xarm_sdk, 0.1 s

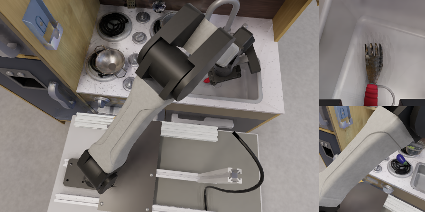R 371 -298 20, 25 -27 -93, -94 -31 -16, 18. Camera -4 -143 703, 35 3 -94, 10 -100 0
arm.set_servo_cartesian([371.3, -298.1, 19.9, -170.3, -19.2, -75.2])
arm.set_gripper_position(209)

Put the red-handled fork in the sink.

arm.set_servo_cartesian([368.3, -294.5, 16.1, -170.2, -18.5, -75.6])
arm.set_gripper_position(0)
